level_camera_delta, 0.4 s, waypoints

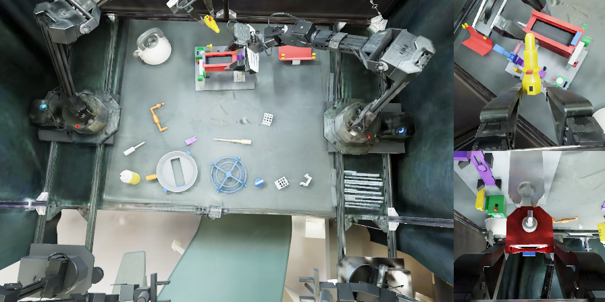R 5 877 473, -80 59 -4, 4 -1 -100, 52. L -59 818 585, 51 77 -39, -79 24 -56, 27. Camera 1016, 0 98 18, 100 0 0

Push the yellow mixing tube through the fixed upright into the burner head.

R500504503500498502459 L500500500500500500473
